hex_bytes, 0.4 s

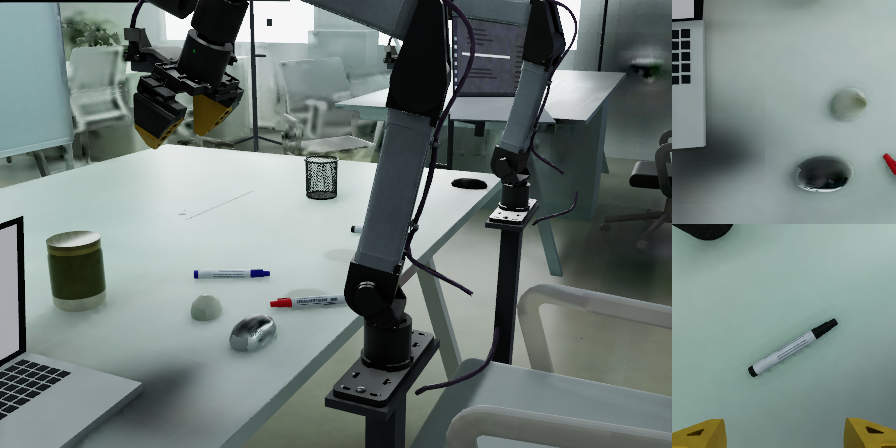R 174 218 1714, -29 94 18, 71 8 70, 41. L -205 158 915, -40 89 19, 41 -1 91, 93. Camera 468, 0 29 96, 100 0 0

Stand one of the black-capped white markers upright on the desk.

74780A9D06F9726B69933800800800800800800000
